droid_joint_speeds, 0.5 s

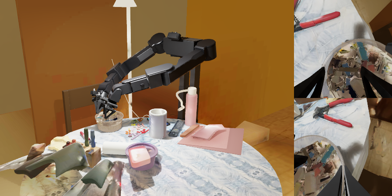R joints -51 30 59 -68 -68 -14 37, 632 -182 88, 65 31 -70, 26 -95 -18, 4. L joints 73 8 -91 30 81 5 -49, 651 -80 104, 38 -26 -89, -56 -83 0, 63. Camera 1701 1209 811, -70 -63 -34, -67 74 0

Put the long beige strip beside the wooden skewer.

[0.00, 0.00, 0.00, 0.00, 0.00, 0.00, 0.00, 1.00, -0.01, 0.00, 0.00, -0.01, 0.00, -0.01, 0.01, 0.37]
